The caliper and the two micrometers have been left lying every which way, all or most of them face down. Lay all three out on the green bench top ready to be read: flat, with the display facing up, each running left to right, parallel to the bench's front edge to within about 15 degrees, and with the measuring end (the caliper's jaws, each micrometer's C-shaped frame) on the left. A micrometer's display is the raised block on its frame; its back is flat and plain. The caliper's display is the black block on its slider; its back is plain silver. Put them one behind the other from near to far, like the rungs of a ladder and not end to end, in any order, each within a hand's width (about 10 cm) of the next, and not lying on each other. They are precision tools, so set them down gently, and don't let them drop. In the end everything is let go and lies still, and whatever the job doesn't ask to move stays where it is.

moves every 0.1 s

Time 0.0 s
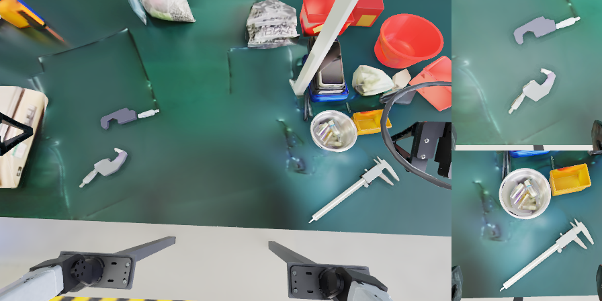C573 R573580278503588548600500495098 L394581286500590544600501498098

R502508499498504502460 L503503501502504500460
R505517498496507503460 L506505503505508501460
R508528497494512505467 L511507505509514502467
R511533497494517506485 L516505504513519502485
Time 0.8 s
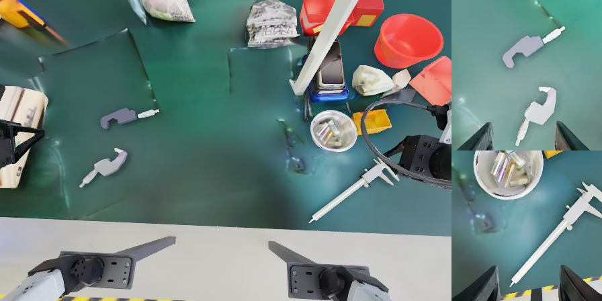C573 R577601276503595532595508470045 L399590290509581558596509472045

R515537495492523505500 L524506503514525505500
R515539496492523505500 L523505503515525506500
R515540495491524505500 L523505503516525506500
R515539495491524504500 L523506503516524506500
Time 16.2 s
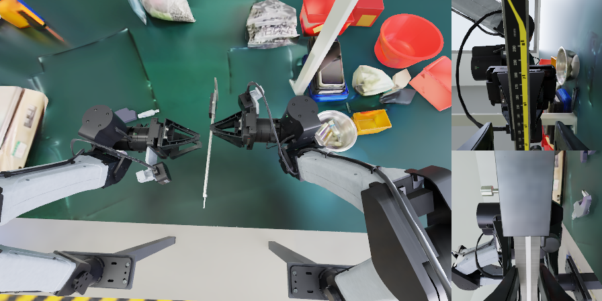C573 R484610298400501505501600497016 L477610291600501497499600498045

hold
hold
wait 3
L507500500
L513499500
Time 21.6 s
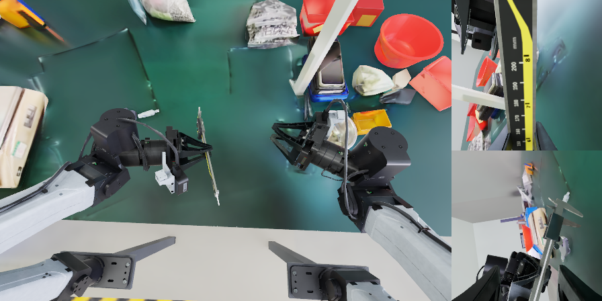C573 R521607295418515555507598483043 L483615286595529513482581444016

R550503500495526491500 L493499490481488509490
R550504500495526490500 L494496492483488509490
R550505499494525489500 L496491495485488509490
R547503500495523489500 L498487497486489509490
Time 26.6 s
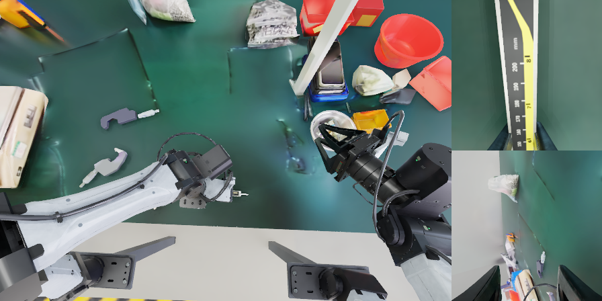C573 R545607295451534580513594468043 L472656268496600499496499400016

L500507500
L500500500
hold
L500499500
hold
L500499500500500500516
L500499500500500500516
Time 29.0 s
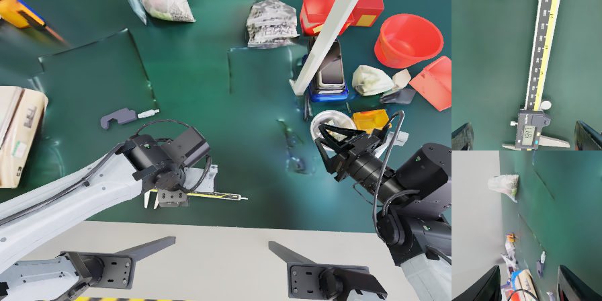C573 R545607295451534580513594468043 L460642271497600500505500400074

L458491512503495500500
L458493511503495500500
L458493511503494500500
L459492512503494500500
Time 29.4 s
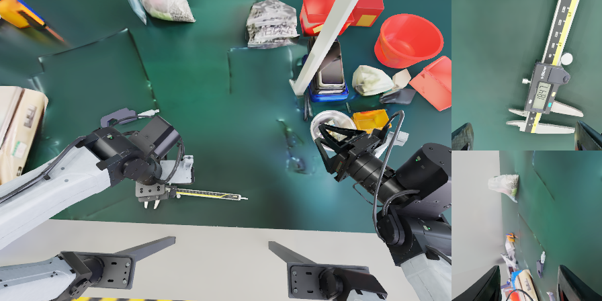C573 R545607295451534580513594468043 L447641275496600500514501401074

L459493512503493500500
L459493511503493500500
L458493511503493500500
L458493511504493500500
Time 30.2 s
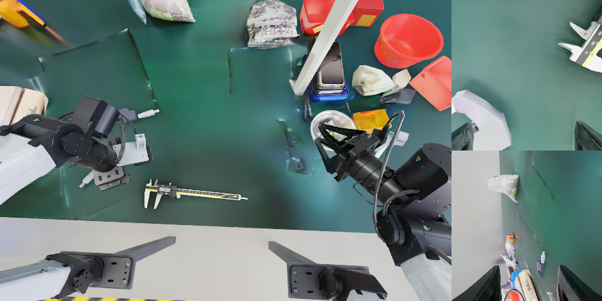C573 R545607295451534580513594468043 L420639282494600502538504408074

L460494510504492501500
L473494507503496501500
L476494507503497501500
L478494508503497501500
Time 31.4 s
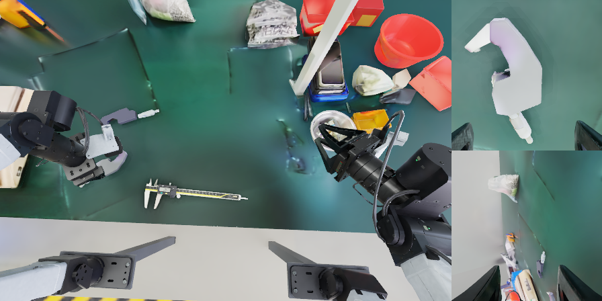C573 R545607295451534580513594468043 L402638285492600501551505414074

L488493513504499501500
L491493512504500501500
L494494511503501500500
L496494511503501500500
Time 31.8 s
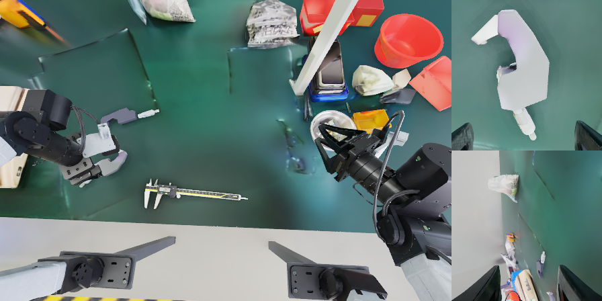C573 R545607295451534580513594468043 L400638285492600502553506415074

L496494511503501500500
L496494510503501500500
L496494510503500500500
L498496508
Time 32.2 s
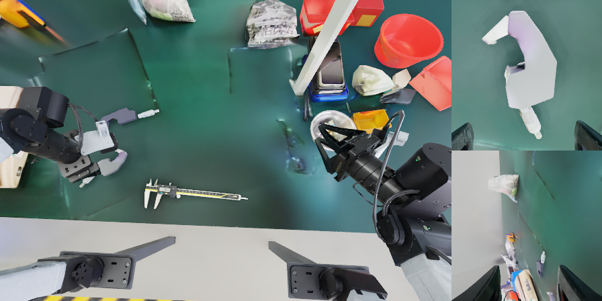C573 R545607295451534580513594468043 L400637287492600503553507415074

L499498505
L499499502
hold
hold
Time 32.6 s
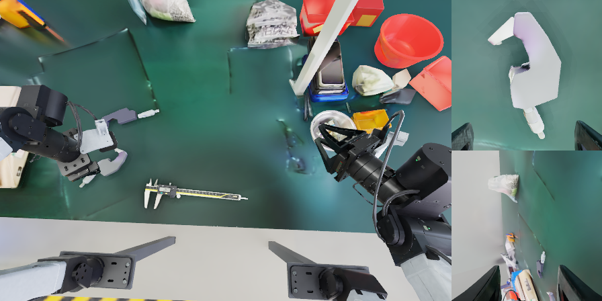C573 R545607295451534580513594468043 L399636288491600504552508415074

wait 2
L500513499
L499526498501499501500
L499539491
L499549480493498501500
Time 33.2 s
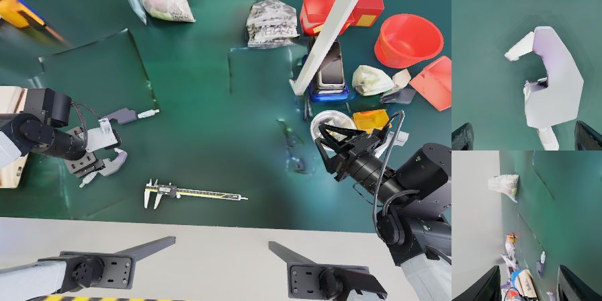C573 R545607295451534580513594468043 L399642292491599511552514416074

L500543480493498501500
L500535482494498500500
L500525484495498500500
L500522484495499500500
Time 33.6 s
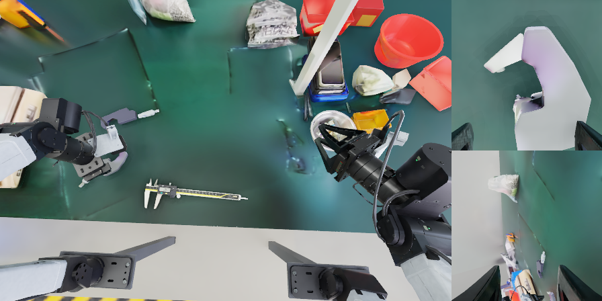C573 R545607295451534580513594468043 L399649291491599509552513416074

L500521483494499500492
L500521483494498500492
L500521484494498501495
L499520486495498501500
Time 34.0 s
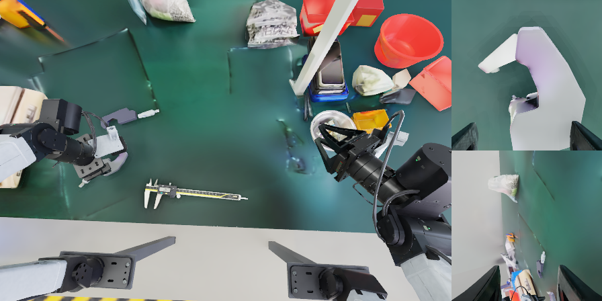C573 R545607295451534580513594468043 L399649290492599509552512416067

L498520486495498501500
L498520486495498501500
L498520486495498501460
L498520486495498501460
L495518492497498504460
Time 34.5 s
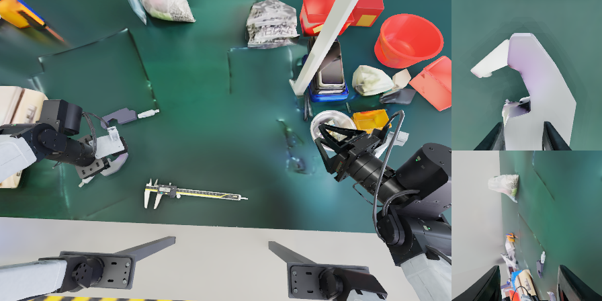C573 R545607295451534580513594468043 L401649289495600508553510415023

L493518488496498505471
L493518487495498505483
L491518487496498506500
L491518486495498506500
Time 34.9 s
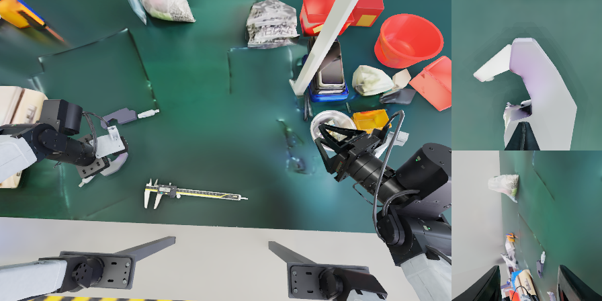C573 R545607295451534580513594468043 L401649290496599509553510416000

L491518485495498506500
L492506485495498506500
L492495485495498506500
L492484486495498506500
L494473490497498504500
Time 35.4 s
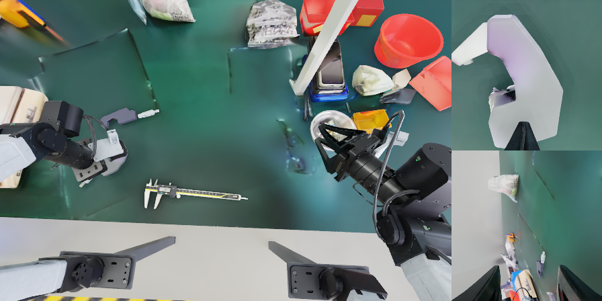C573 R545607295451534580513594468043 L400648286492600502553506415000

L497475501502498502500
L499482505505499501500
L499492500
L500495497
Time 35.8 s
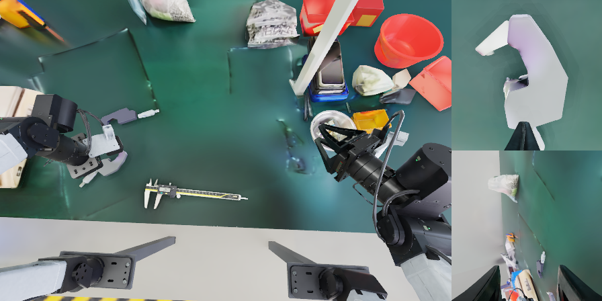C573 R545607295451534580513594468043 L399644288491599505553509415000

L500495496
L500495496
L500496497
L500498497
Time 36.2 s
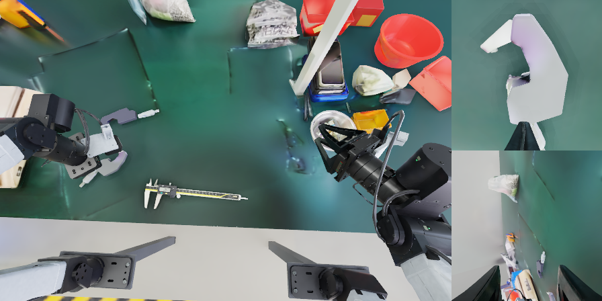C573 R545607295451534580513594468043 L399642288491599506553510416000

L500500497
L500501497
L500502497
L500502498
L500502498
L500502497
L500502497
L500502498
L500502498
L500501498
hold
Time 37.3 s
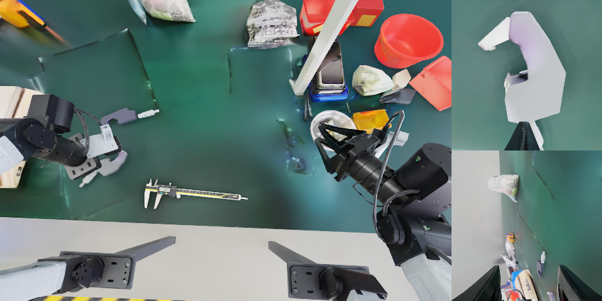C573 R545607295451534580513594468043 L399642287491599506553510416000

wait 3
L501496498499499500540
L502492496499499500540
L503486496500498500540
L503481499502498500535
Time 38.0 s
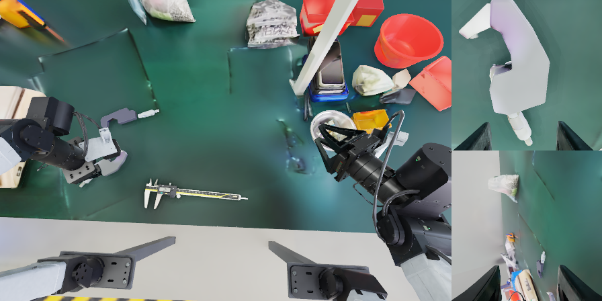C573 R545607295451534580513594468043 L399642284491600502554507416048

L503484503503498500526
L502487509504499500509
L502490512504500500500
L502491512504500500500
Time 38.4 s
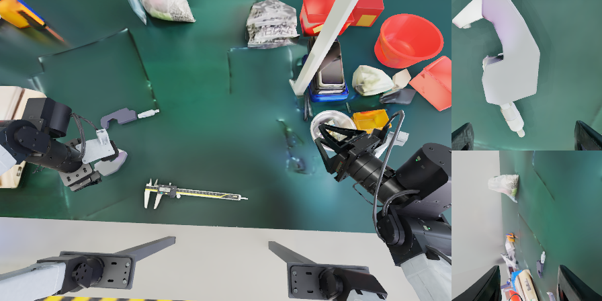C573 R545607295451534580513594468043 L399640281491600500556505417074

L502491513504501500500
L502491513504501500500
L502494510503501500500
L502498505
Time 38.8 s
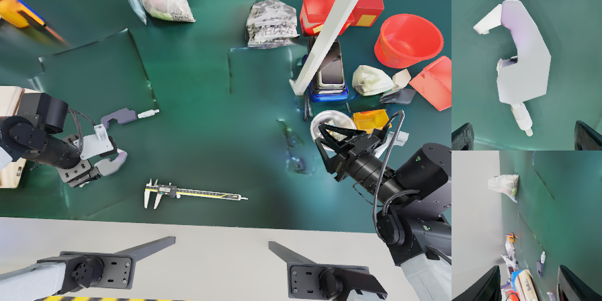C573 R545607295451534580513594468043 L399637284491599504556508418074

L502500502
hold
hold
hold
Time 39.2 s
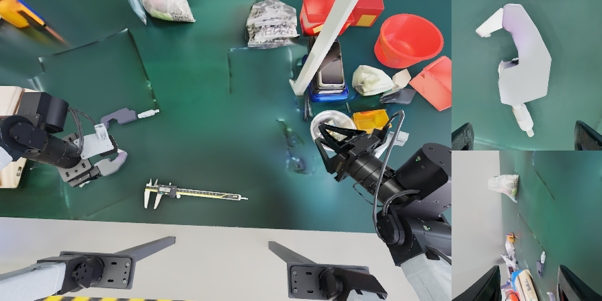C573 R545607295451534580513594468043 L400637284491599504556509417074

hold
L500514502
L499527504500501500500
L499540503
L499548493494503500500
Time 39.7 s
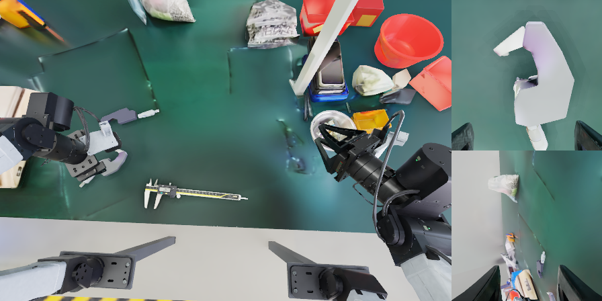C573 R545607295451534580513594468043 L400643289491599509556513418074

L499544488493502500500
L499537486494502500500
L499526486495502500500
L498524485495501500500
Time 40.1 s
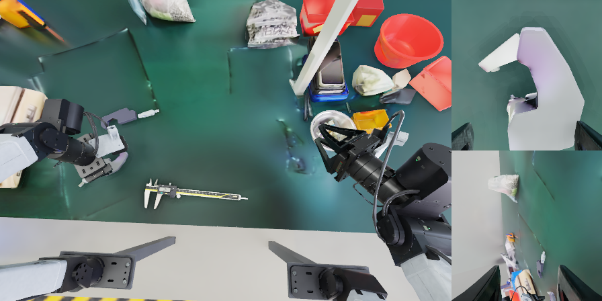C573 R545607295451534580513594468043 L400649290491599508555512417074

L498524485494501500492
L498524484494501500492
L498524485494501501500
L496523487495501501500
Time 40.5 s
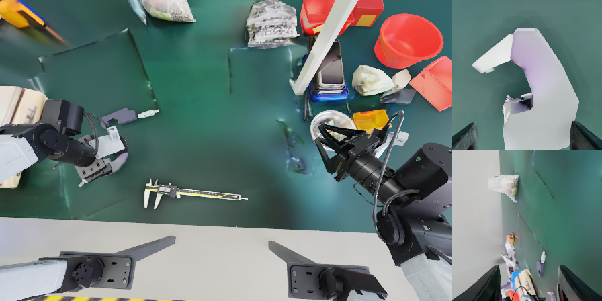C573 R545607295451534580513594468043 L400649289492599508555511417067

L496523487495501501500
L496523487495501501500
L496523487495501502460
L496523487495501502460
L493520494498500504460
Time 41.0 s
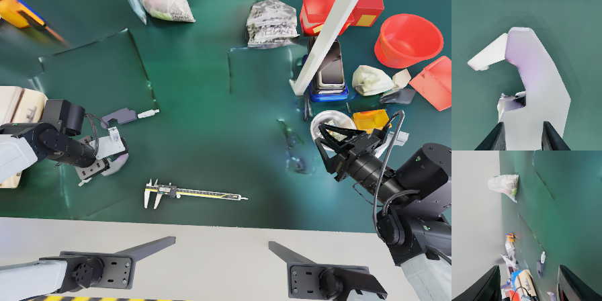C573 R545607295451534580513594468043 L401649289493599507554510416021

L500500500500500500500
L500500500500500500513
L499499501501500500524
L499500504502500500512
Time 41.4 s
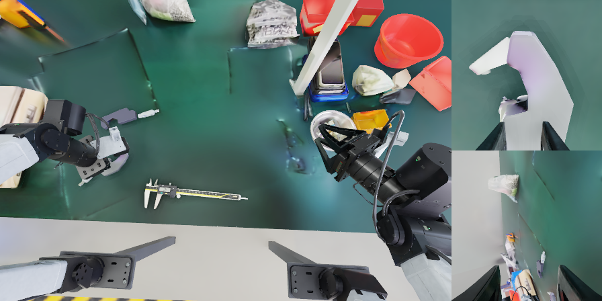C573 R545607295451534580513594468043 L401649289493600507554510416027

L499500502
L499500502
L499500502
L499498502501500500533
L499497501501500500533
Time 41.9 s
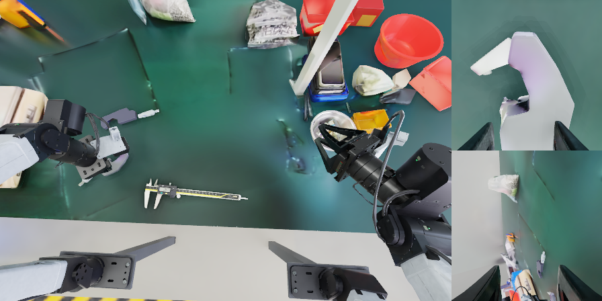C573 R545607295451534580513594468043 L401649289493599507554510416052

L497497499500500501540
L496497496499500502528
L494497493498500502515
L494497493
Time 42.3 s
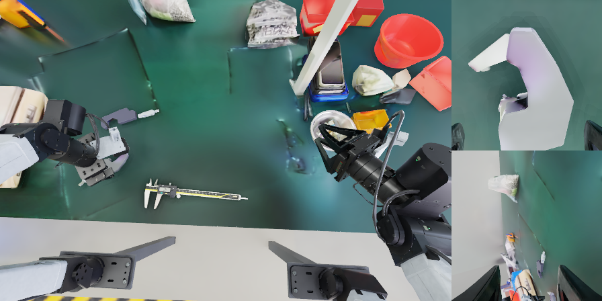C573 R545607295451534580513594468043 L401649288492599506554510416087

L495496495
L497496497
L497496497
L497496497
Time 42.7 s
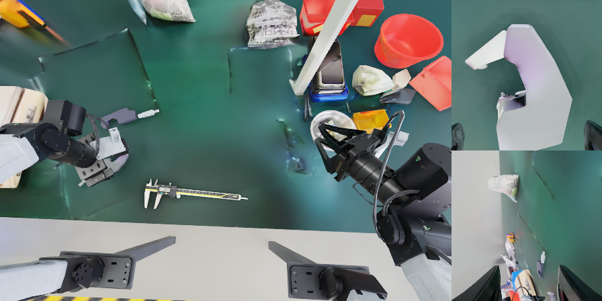C573 R545607295451534580513594468043 L401649288491599506554509416087

L497496498
L497500498
L497505498
L497507497
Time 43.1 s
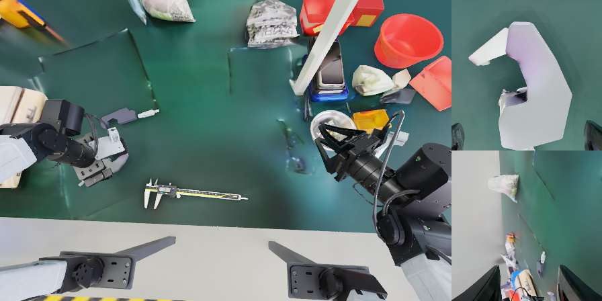C573 R545607295451534580513594468043 L400648288491599507553510416087

L498510497
L498513496
L498514494497500500500
L498517491496500500500
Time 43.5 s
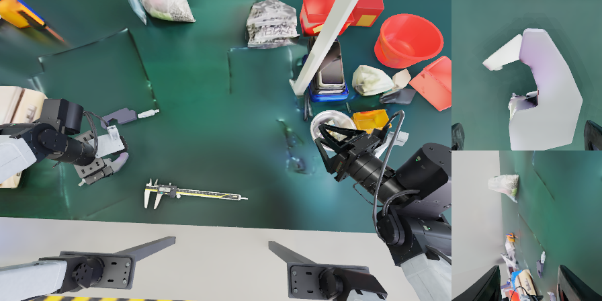C573 R545607295451534580513594468043 L400648290491599510553513416087

L497520490495500500500
L497521489494499500500
L498521488494499500500
L498519488494499500500
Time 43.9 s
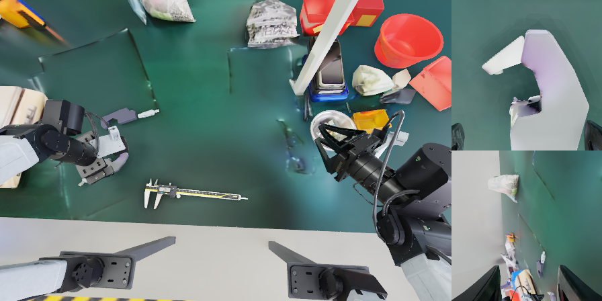C573 R545607295451534580513594468043 L400650290491599510553513416087

L498517488495499500500
L499516489495500500500
L499515488494500500500
L499515488494500500500
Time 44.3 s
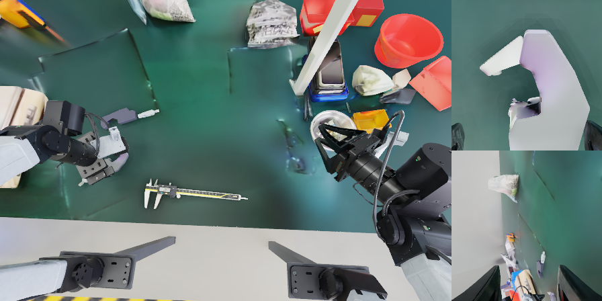C573 R545607295451534580513594468043 L400650290491599510553513416087

L499515489495499500500
L499512490496499500500
L499506495
L499502498
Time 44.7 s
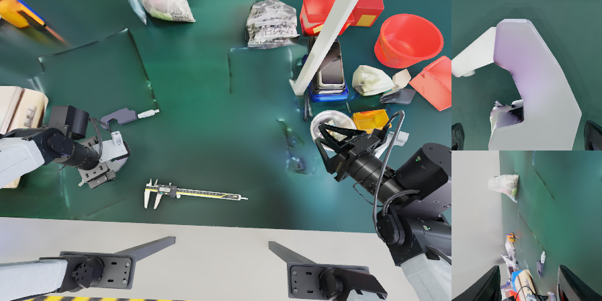C573 R545607295451534580513594468043 L400653287491599506553510416087

hold
hold
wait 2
L500501500500500500483
L501501499500500500483
